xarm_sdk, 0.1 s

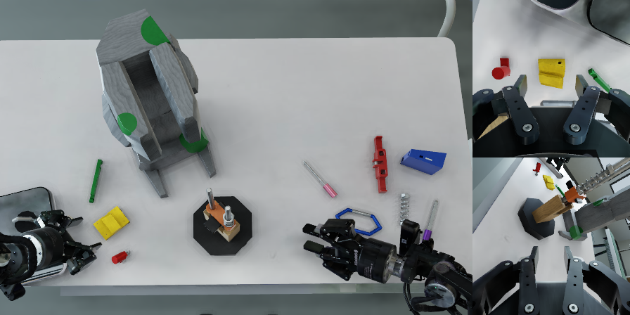R 281 -126 128, 34 84 -43, 65 12 75, 41. L 287 338 60, 32 -38 -87, 76 65 0, 66. Camera 141 18 1183, 28 1 -96, 2 -100 0
right.set_servo_cartesian([281.3, -125.7, 128.5, 120.2, -30.3, 141.6])
right.set_gripper_position(397)
left.set_servo_cartesian([286.9, 338.2, 60.1, 180.0, 29.8, 130.5])
left.set_gripper_position(642)

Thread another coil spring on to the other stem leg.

right.set_servo_cartesian([284.8, -165.1, 120.6, 128.0, -15.2, 144.1])
right.set_gripper_position(403)
left.set_servo_cartesian([286.8, 338.1, 60.0, 180.0, 29.8, 130.6])
left.set_gripper_position(646)
